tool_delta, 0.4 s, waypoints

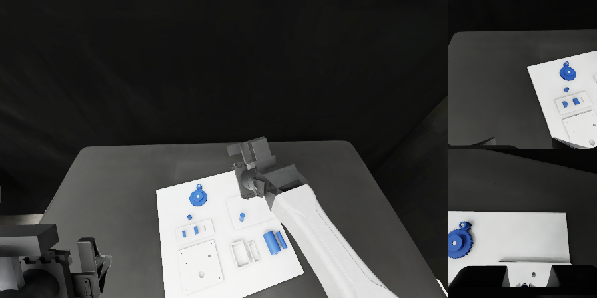R 71 537 269, -18 83 53, 95 1 31, 9. L -255 414 56, -3 65 76, 100 0 3, 74. Camera 642, 1 77 63, 100 -1 0

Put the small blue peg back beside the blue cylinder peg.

R481514530499495500491 L500500500
